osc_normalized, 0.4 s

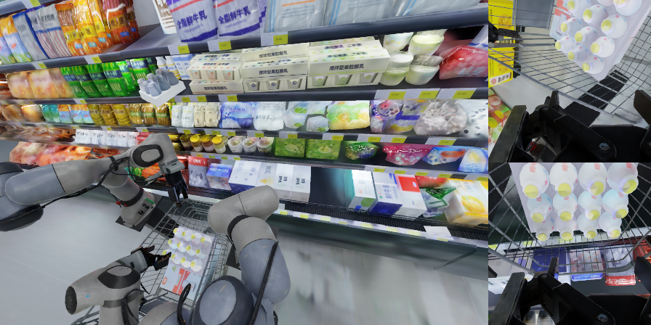R -201 -8 -359, 56 5 -83, -1 100 5, 88. L 12 -17 -304, -50 -28 -82, 73 35 -58, 88. Camera -230 -561 442, 55 34 -76, 33 -93 -18

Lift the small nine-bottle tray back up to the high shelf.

[0.365, -0.035, 0.428, 0.013, -0.019, 0.048, -0.99, 0.312, 0.167, 0.311, -0.039, -0.044, 0.018, -1.00]
